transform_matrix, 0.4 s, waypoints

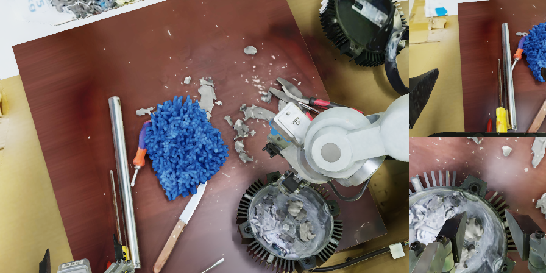R 299 -158 80, 7 6 -100, 40 -92 -2, 42. L 308 213 209, 82 -12 -57, -15 -99 -1, 101. Camera 121 82 1194, 27 -11 -96, -37 -93 0
right matrix: 0.915 0.397 0.073 0.299 0.393 -0.918 0.058 -0.158 0.090 -0.024 -0.996 0.080; gripper: 0.042
left matrix: 0.558 -0.151 0.816 0.308 -0.095 -0.989 -0.117 0.213 0.824 -0.012 -0.566 0.209; gripper: 0.101

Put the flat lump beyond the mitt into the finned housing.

right matrix: 0.669 0.724 0.171 0.450 0.692 -0.690 0.213 -0.197 0.272 -0.024 -0.962 0.073; gripper: 0.035
